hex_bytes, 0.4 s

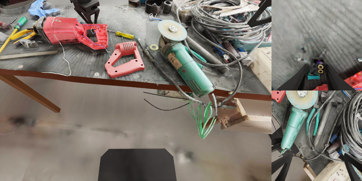R 291 147 298, -27 94 22, 64 0 77, 99. L -193 316 525, 0 100 -1, 76 0 -65, 35. Base. Camera 329, 1 87 50, 100 -1 0

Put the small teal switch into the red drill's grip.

80080080080080080001D800800800800800800DEB800800800
